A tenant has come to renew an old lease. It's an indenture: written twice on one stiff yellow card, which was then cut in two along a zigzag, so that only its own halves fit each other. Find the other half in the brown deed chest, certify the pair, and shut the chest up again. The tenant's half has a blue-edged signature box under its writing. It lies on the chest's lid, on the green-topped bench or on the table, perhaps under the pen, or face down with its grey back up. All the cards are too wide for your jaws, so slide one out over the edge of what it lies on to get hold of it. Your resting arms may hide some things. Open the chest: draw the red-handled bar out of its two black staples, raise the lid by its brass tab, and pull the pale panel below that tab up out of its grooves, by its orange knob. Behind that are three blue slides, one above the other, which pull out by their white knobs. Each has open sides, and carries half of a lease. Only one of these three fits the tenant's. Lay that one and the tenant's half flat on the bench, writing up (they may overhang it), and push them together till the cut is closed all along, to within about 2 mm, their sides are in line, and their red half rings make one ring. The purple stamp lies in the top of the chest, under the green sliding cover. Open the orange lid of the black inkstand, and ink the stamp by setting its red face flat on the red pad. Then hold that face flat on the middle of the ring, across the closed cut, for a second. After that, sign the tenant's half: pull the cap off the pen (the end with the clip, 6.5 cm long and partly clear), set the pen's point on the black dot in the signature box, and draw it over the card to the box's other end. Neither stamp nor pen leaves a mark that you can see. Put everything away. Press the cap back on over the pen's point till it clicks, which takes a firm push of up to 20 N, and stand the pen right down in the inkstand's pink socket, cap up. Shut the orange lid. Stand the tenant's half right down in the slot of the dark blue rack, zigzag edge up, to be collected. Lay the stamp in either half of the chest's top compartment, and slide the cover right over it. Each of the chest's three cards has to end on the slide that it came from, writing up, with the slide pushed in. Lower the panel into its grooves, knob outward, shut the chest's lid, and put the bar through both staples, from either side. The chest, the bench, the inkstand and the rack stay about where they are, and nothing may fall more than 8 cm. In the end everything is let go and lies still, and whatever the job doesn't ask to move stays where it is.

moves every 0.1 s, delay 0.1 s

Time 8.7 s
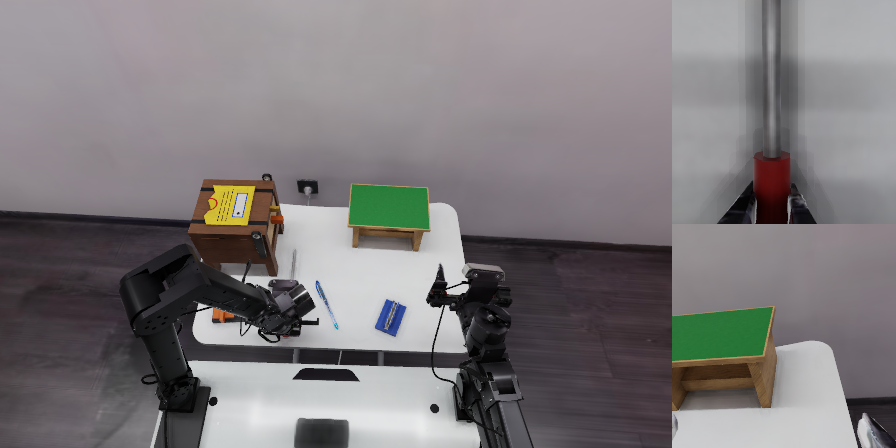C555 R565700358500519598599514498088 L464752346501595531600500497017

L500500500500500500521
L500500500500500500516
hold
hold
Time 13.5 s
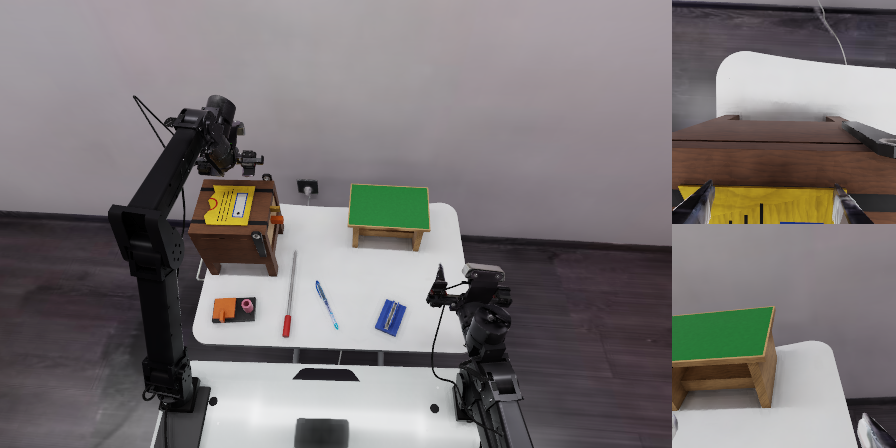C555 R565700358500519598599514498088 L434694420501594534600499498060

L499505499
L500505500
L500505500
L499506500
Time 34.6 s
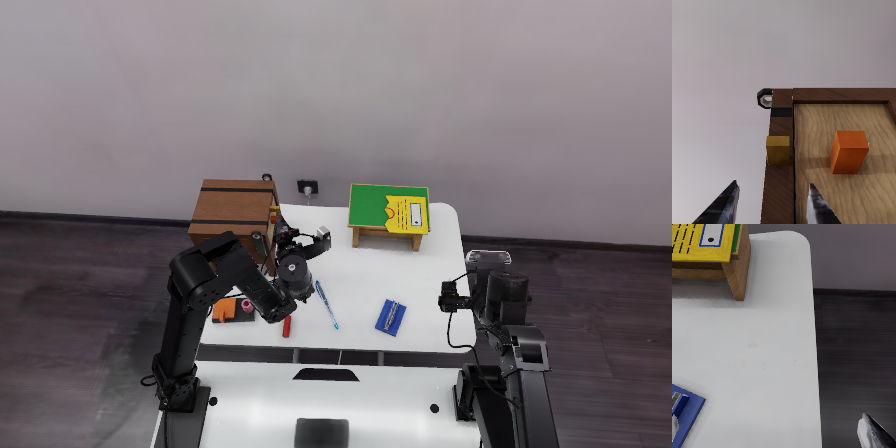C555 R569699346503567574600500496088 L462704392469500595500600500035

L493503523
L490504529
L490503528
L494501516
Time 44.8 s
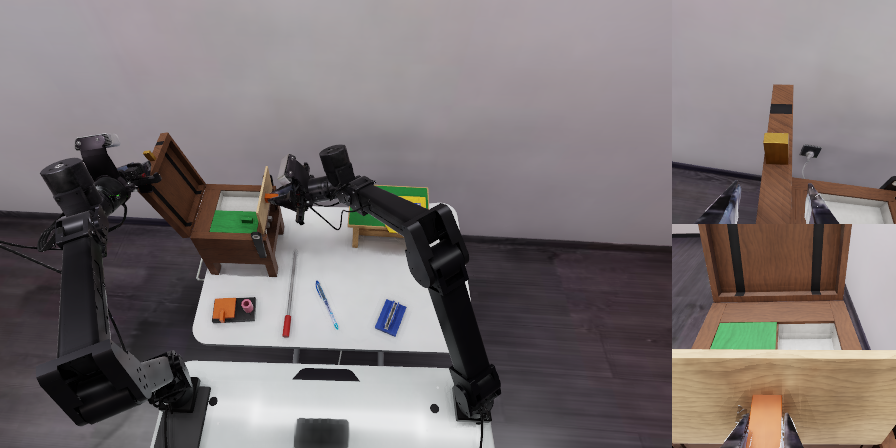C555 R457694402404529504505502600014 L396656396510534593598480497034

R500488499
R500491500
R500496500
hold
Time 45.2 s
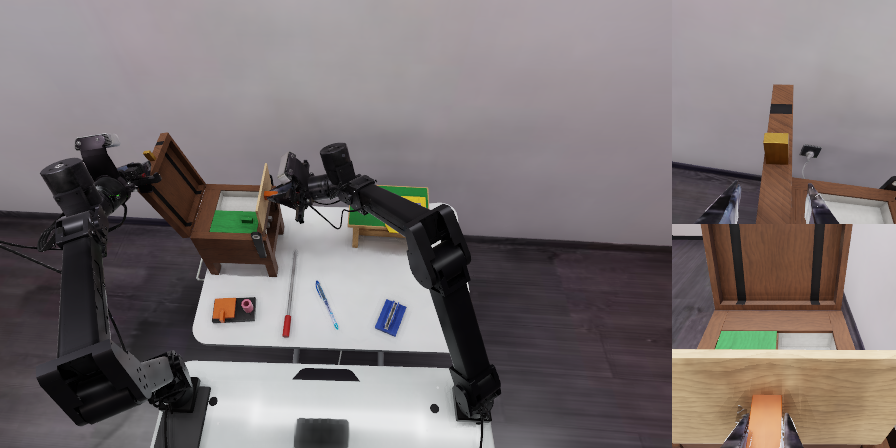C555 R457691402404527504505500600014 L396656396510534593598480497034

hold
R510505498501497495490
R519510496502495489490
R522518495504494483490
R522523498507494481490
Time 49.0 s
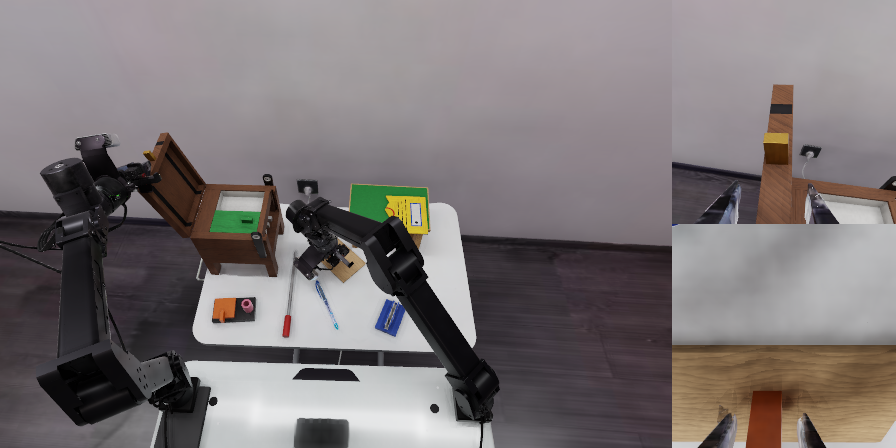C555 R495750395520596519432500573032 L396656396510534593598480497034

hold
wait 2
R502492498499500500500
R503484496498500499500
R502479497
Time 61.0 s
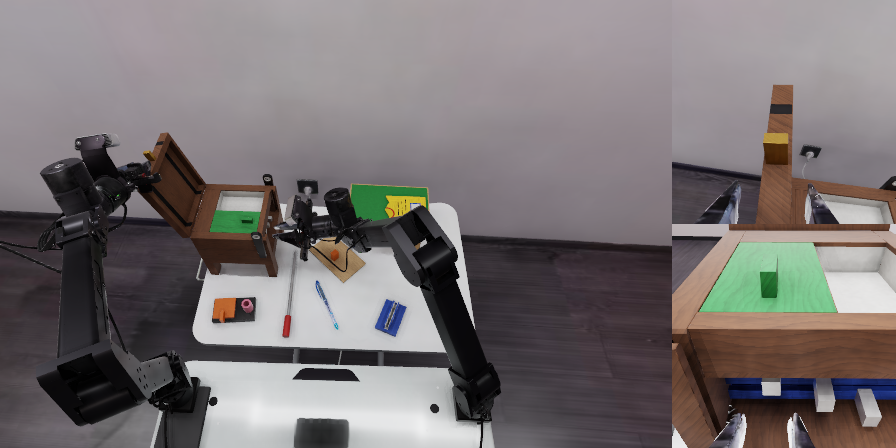C555 R457717393403524504505500600022 L396656396510534593598480497034

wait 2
R498506509499500495500
R496513518499501490500
R495518523499501488500
R497524522498502487500
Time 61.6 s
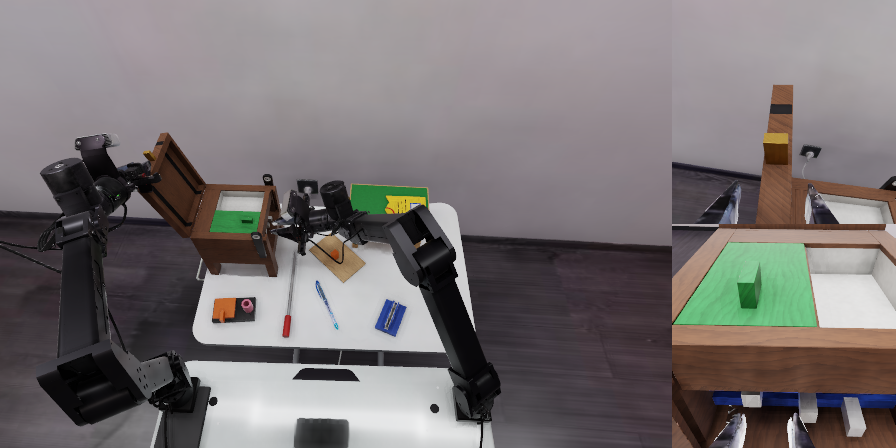C555 R455717397405530504504499600022 L396656396510534593598480497034

R492518513498502491500
R487510506499502496500
R483507503
R481507501
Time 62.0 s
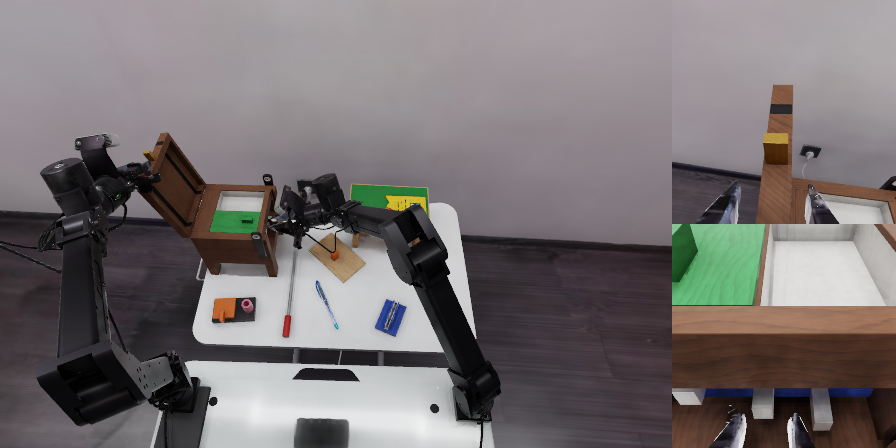C555 R453721402407538505505500600022 L396656396510534593598480497034

R487505500499500499500
R495503500499500500500
R499502501
R499503501
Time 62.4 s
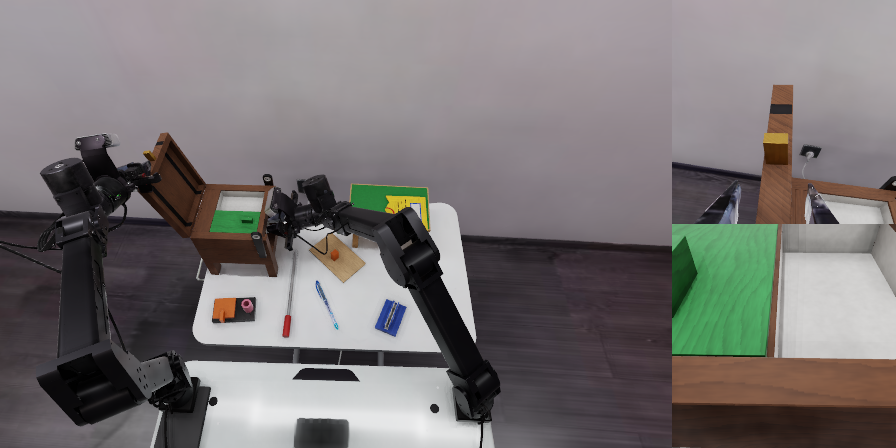C555 R448722401407538504504499600022 L396656396510534593598480497034

R499503501500500500485
R499503501500500500485
R500503501500500500491
R500503500
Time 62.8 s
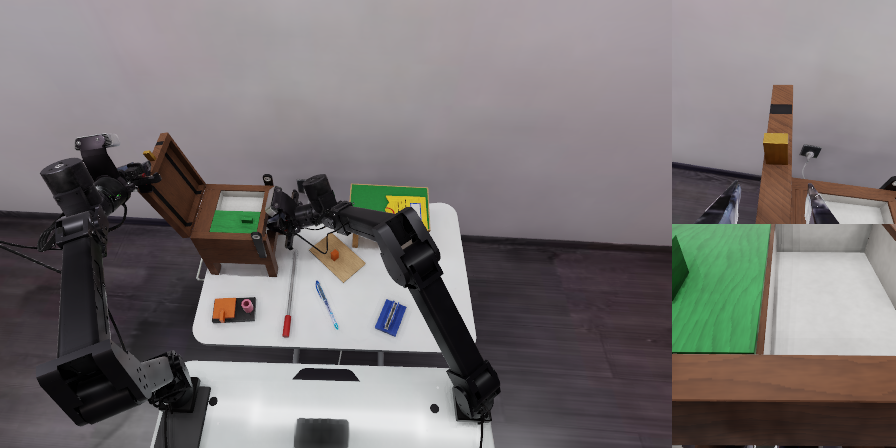C555 R448722402408538505505499600010 L396656396510534593598480497034

R499503499
R499502499
R515503497499499498500
R530505495498498496500
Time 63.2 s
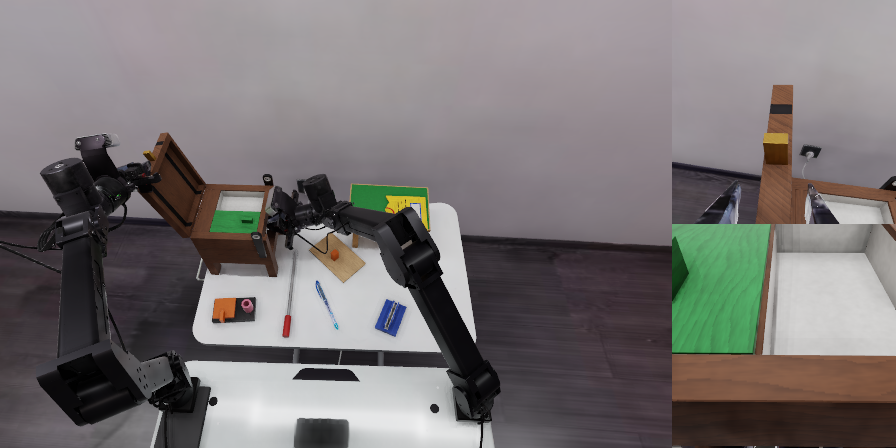C555 R448722402407537504505500600010 L396656396510534593598480497034

R542506494498498492500
R546507495498499489500
R548507496499500487504
R549507496499501487500
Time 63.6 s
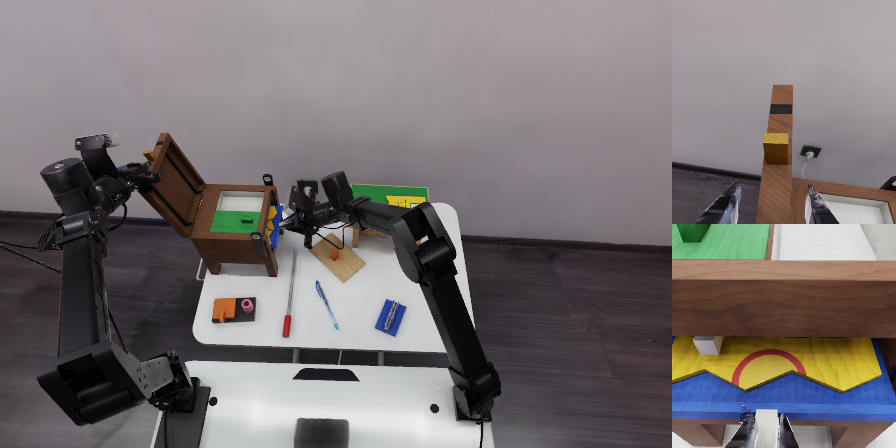C555 R462722401410544503503500600010 L396656396510534593598480497034

R550508497499501487500
R550508497500501486500
R545507497500501487500
R540507497500501488500
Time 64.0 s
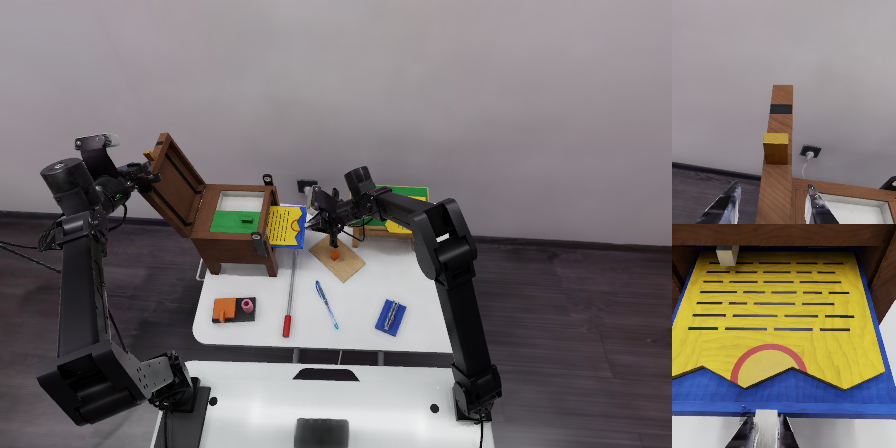C555 R479722400416554502503501600010 L396656396510534593598480497034

R531506497499501490500
R526506497499500492500
R516504498500500494500
R509502499501501496500
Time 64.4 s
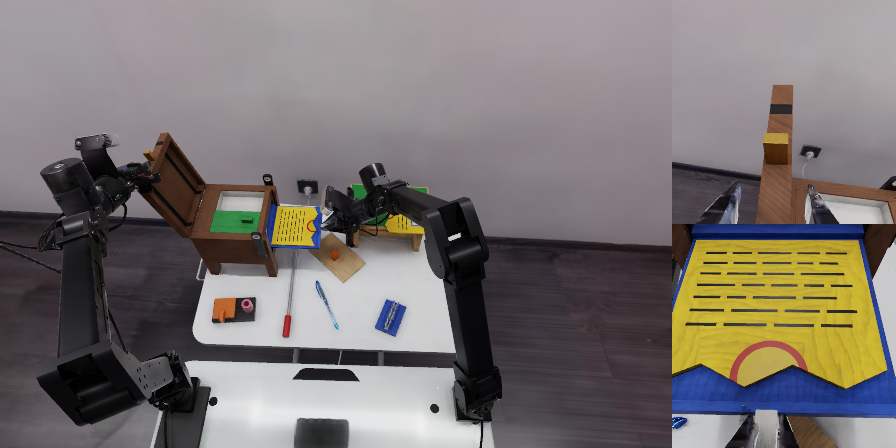C555 R488722400419559502503501600010 L396656396510534593598480497034

R505502500501501497500
R504502500500501497500
R504502500500501497500
R504502499500501497500
R504502499
R504502500
R503502500
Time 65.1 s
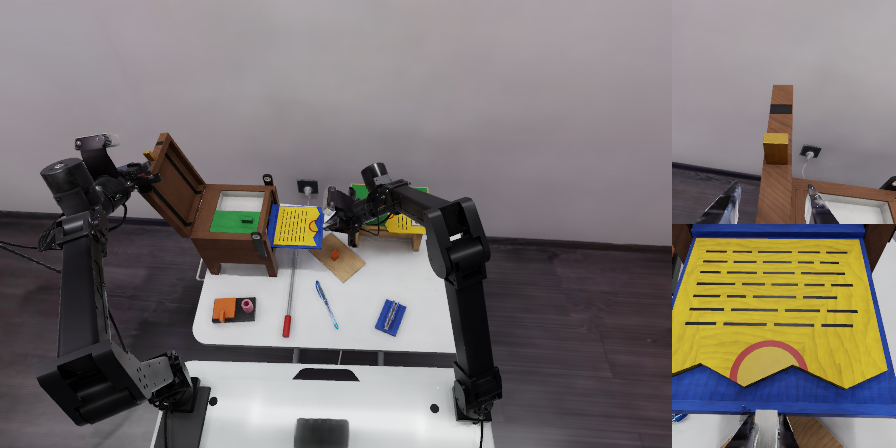C555 R489722400420560502503501600010 L396656396510534593598480497034

R503502500
R502502500
R502502500
R501502500
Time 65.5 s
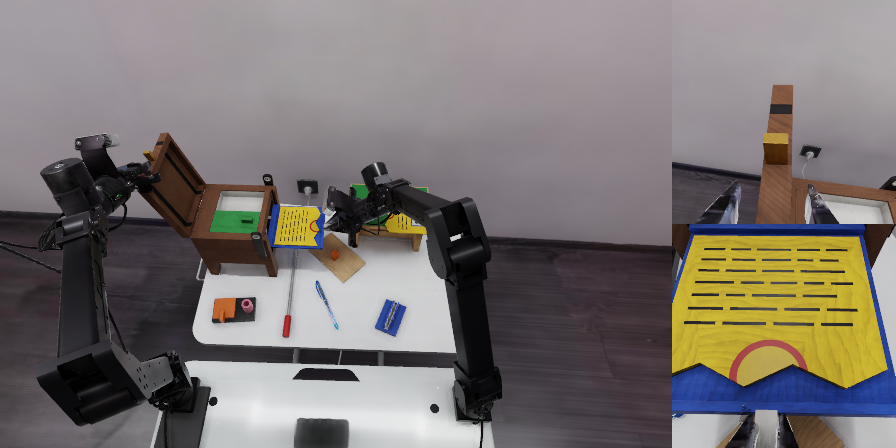C555 R489722400421561502503500600010 L396656396510534593598480497034

R501502500
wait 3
R501501500500500500514 L516501496500501506500
R500501500500500500513 L532501492499502513500
R507491497499499502509 L547501489501504519500
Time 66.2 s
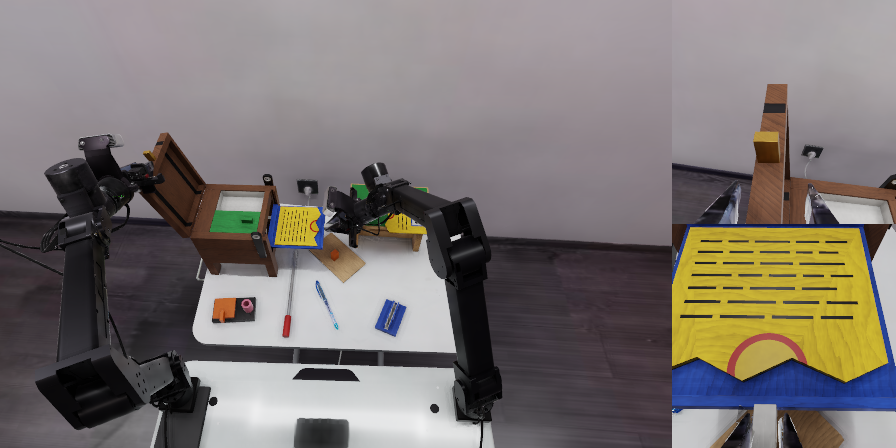C555 R490724400423563503504500600017 L400656395509534594599484496034

R512479495499498504500 L550503489502503522500
R518474497500498504500 L549505490503503523500
R517473501502499503500 L545504492504502523500
R507481501501499503500 L544508492504502524500
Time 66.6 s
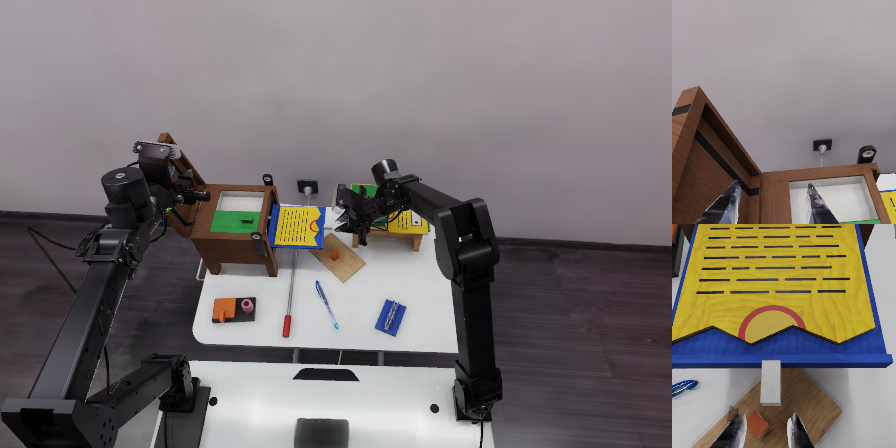C555 R497720399423564503505502600022 L422656390508532594599510488034

R499487500501498504500 L544513491503503525500
R496491499501498504500 L546521490503503528500
R495492499501498504500 L548527490504504531500
R494492499500498504500 L547537490504505534500
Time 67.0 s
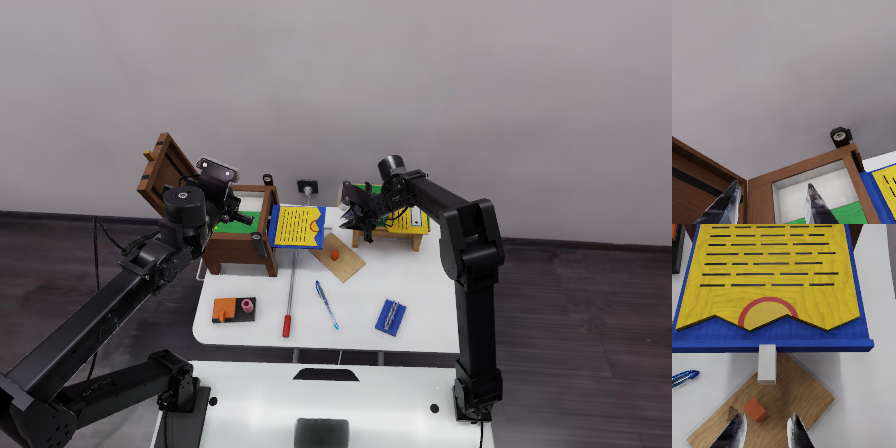C555 R499718400424564503505501600022 L442662386506530595589542481034

R494492498500498504500 L544542490505505535500
R496493499501499503500 L538548491505505534500
R498496500 L533550493505505533500
R499497500 L524549495505505529500
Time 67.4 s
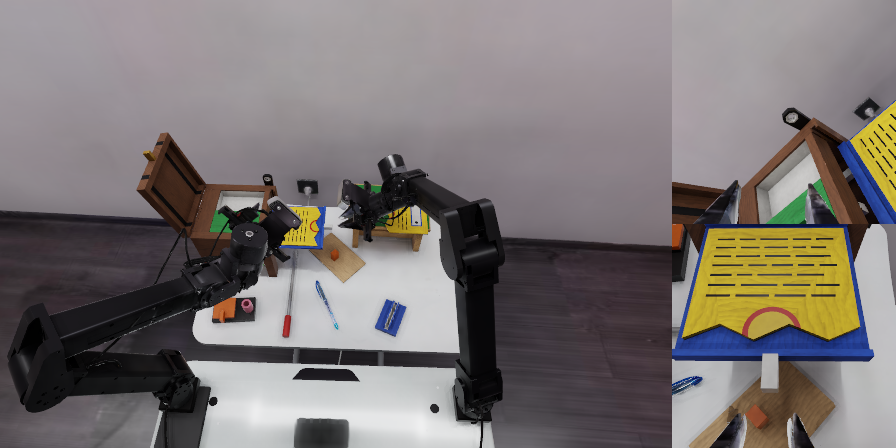C555 R499716400422562503504501600022 L459681381504528596560577476034

R499499500 L519547496505505526500
L513544497505504522500
L511543497505504520500
L508542498504504519500
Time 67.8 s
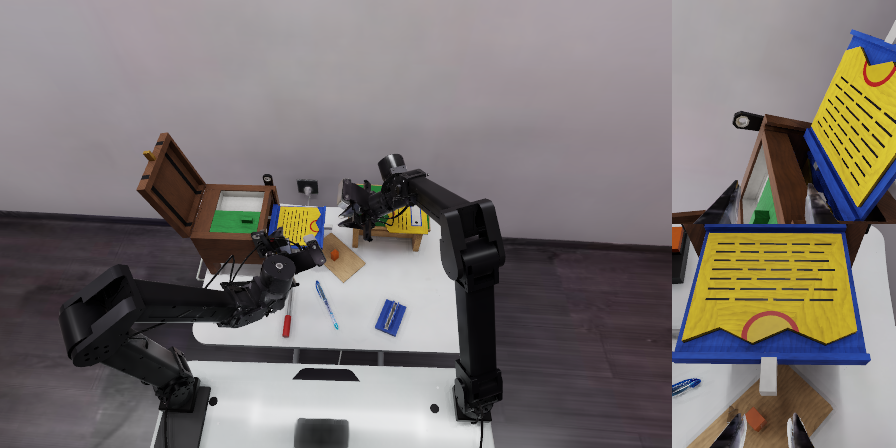C555 R498716400422562503504500600022 L467701380503524597529593476034

L507541498504504518500
L506535499503504514500
L505530500503504511500
L503519508502503507500
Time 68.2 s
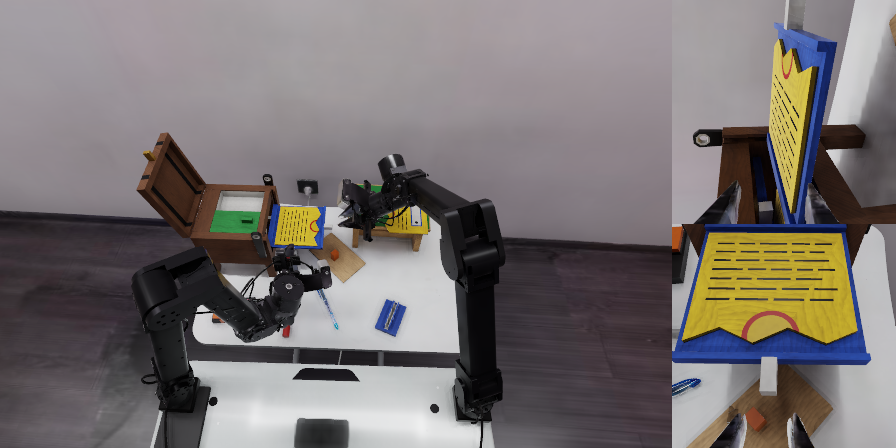C555 R498716400421562503504500600022 L470717379504522597507597478034

L503512515502503505500
L501507526500502503500
L499509531498501504500
L498505533499500502500
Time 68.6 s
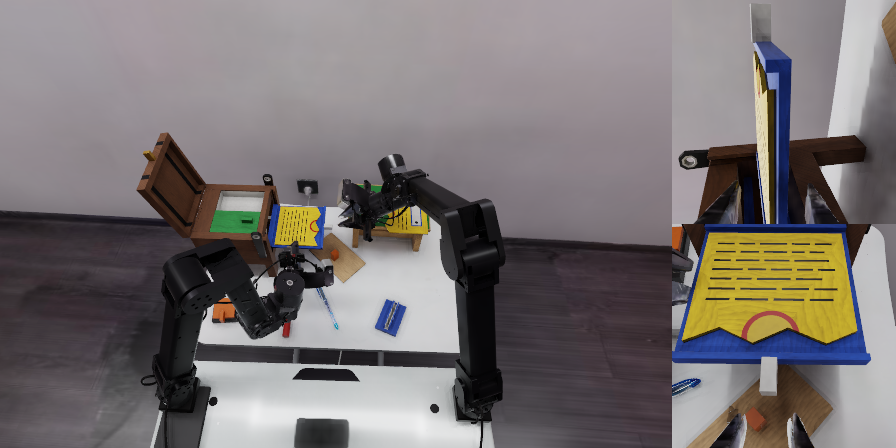C555 R498716400421562503504500600022 L471721387505521598501598479034

L497504532499499502500
L498502519
L499504506
L500505498
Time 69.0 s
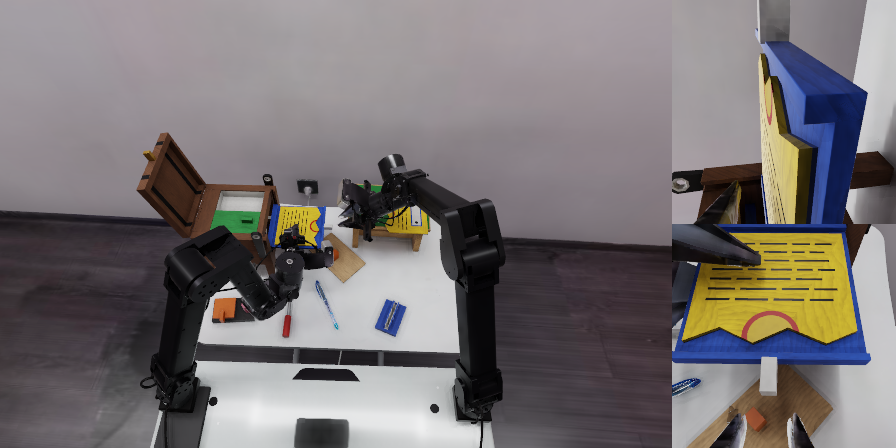C555 R498716400421562503504500600022 L470721397504520598501598480034

L499505498
L499504498
L499503498
L500503498
L500502499
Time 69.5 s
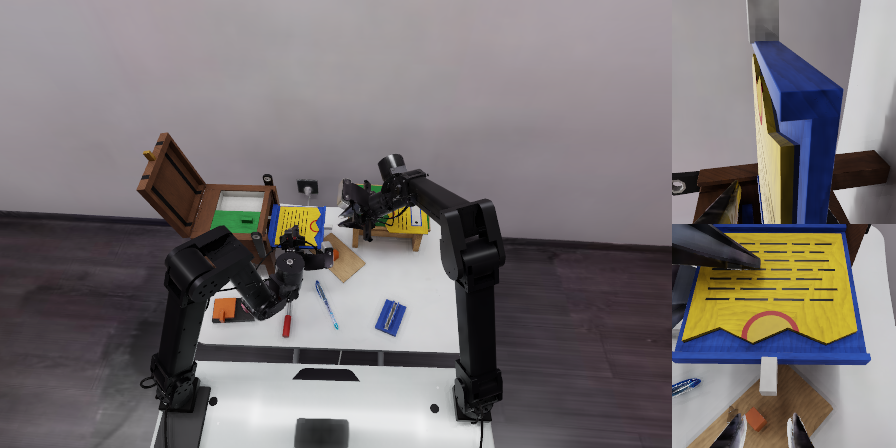C555 R498716400421562503504500600022 L470722397504521598500598479034

hold
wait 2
L499506499
L499512499499500501500
L500514499499500501500
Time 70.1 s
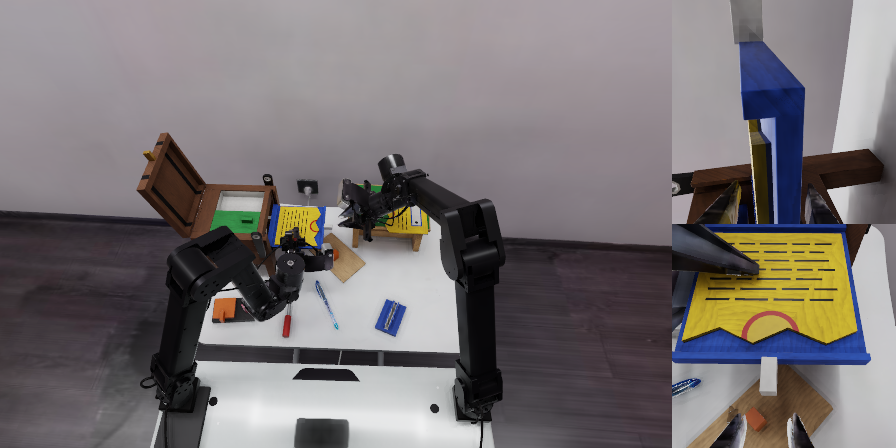C555 R498716400421562503504500600022 L470724396504522597499597478034

L500512499499501501500
L500511498498501502500
L499510498497501503500
L499510491496501503500
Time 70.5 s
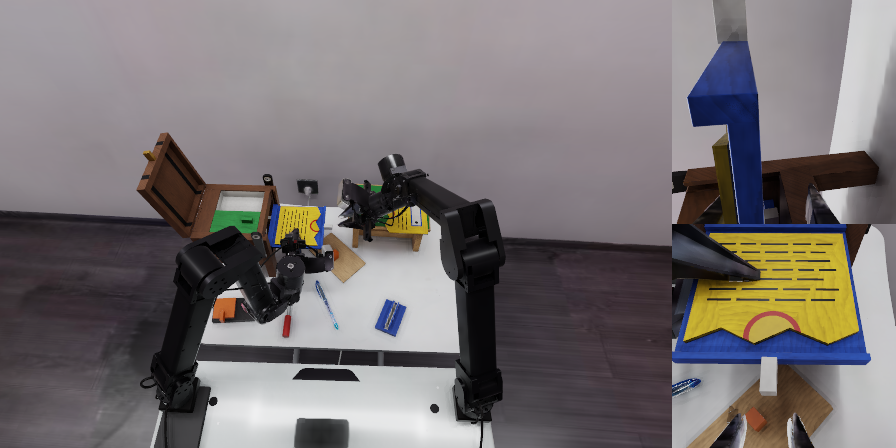C555 R498716400421562503504500600022 L470725397504520598501598480034

L499510484496501503500
L499510478496501503500
L499510478497501503500
L499510478497501503500
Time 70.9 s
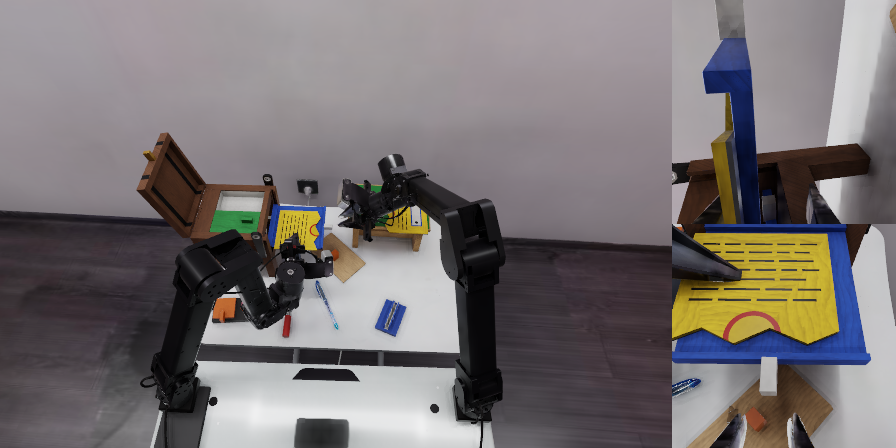C555 R498716400421562503504500600022 L470725392504520598500598480035

L499509478497501502500
L499509485496501502500
L499509492496501503500
L499498500498500502500
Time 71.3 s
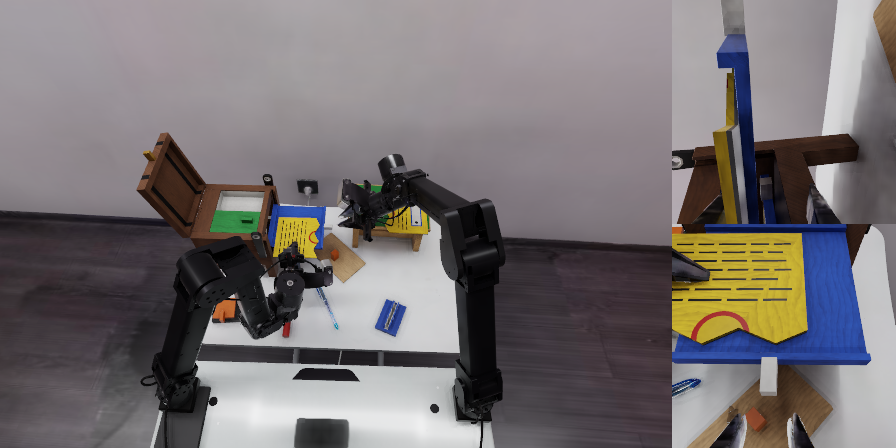C555 R498716400421562503504500600022 L470725386504520598500598480035

L499487503500500500500
L500489503
L500493502
hold
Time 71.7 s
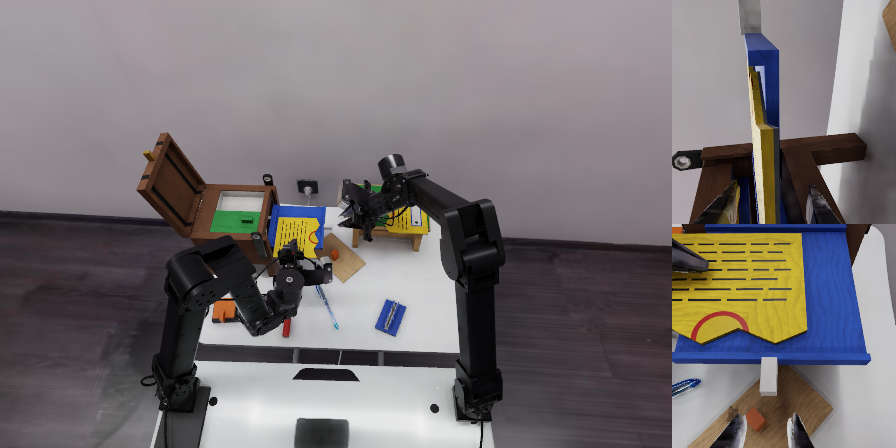C555 R498716400421562503504500600022 L470723387504521598500598479035

L500498500
L500498500
L500498501
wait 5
L499497489499498501500
L497494478499497501500
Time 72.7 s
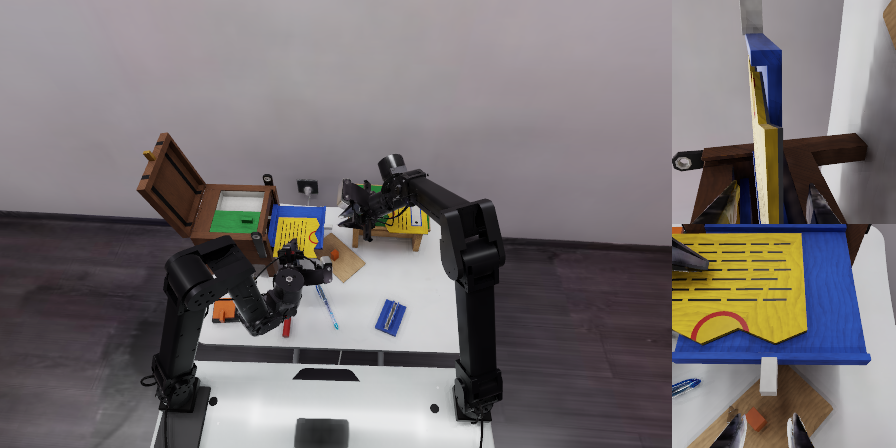C555 R498716400421562503504500600022 L470722387504521598500598479035

L497489480499497501500
L496484489
L498488497500499499500
L500495498500501499500
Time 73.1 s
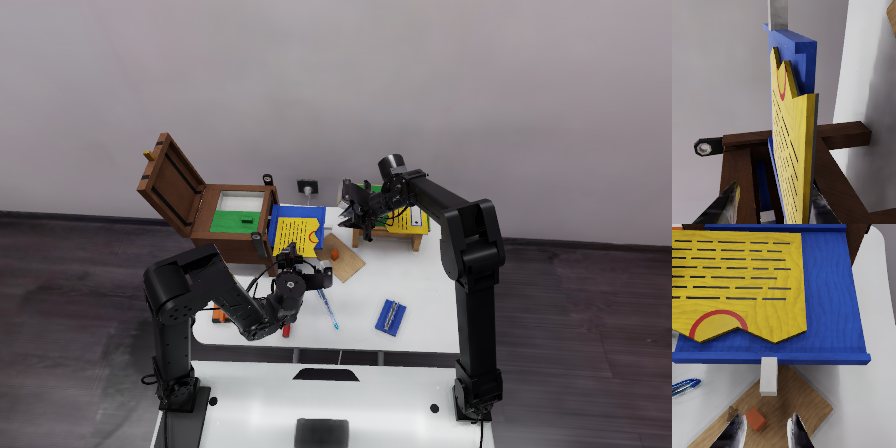C555 R498716400421562503504500600022 L470717381503521598499598479035

L501501499
hold
L500500500500500499466
L500500500500500500466
